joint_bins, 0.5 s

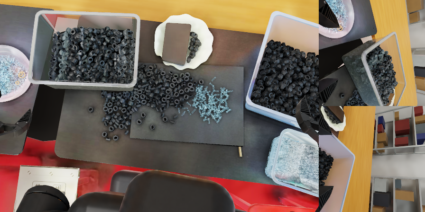R joints 23 -8 -47 -160 -26 63 39, 369 -335 247, 92 26 -28, 27 -96 -1, 94. L joints 37 10 57 -140 7 42 -68, 274 433 125, 77 -32 -56, -39 -92 -2, 94. Camera 156 27 1007, 17 2 -99, 12 -99 0

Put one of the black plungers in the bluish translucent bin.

147 87 136 142 125 99 150 233 128 128 128 128 128 128 128 255
